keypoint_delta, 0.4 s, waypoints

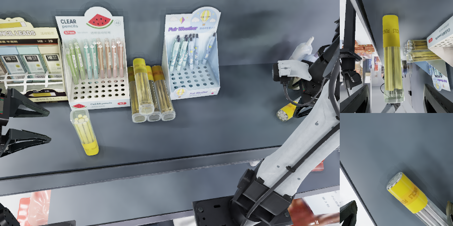R 373 474 395, -11 99 1, 16 1 99, 98. L -218 416 245, 76 60 25, -29 -4 96, 60. Camera 546, 6 82 57, 100 -8 0

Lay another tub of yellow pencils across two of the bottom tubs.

R500500500499500495500500504 L506497495504490507512484500
